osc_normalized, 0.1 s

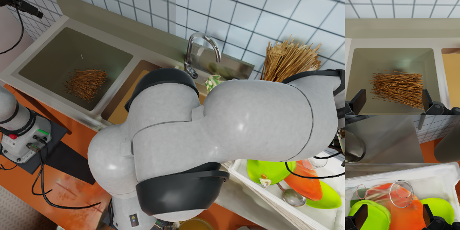R 369 -788 558, 17 -1 -99, -27 -96 -4, 90. L 348 360 651, 48 -2 -88, -1 -100 2, 90. Camera -29 -447 1208, 39 21 -90, 47 -88 0

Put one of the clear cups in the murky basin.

[0.009, -0.007, -0.082, 0.000, 0.000, 0.000, -1.00, 0.000, 0.000, 0.000, 0.000, 0.000, 0.000, -1.00]
